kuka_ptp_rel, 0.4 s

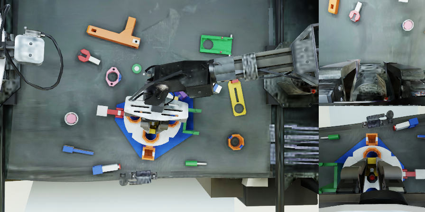R joints 6 19 2 33 64 91, -165 -22 123, -50 6 -87, 12 99 0, 16. L joints -2 -36 32 0 89 -3, -7 287 242, 0 -9 -100, -100 -1 0, 39. Camera -122 0 852, 3 -6 -100, 0 -100 6

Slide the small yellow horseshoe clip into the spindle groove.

R: PTP_REL {A1 -0.13, A2 0.52, A3 0.68, A4 0.32, A5 -0.95, A6 -0.83}
R: GRIP(0.0)
L: GRIP(39.3)
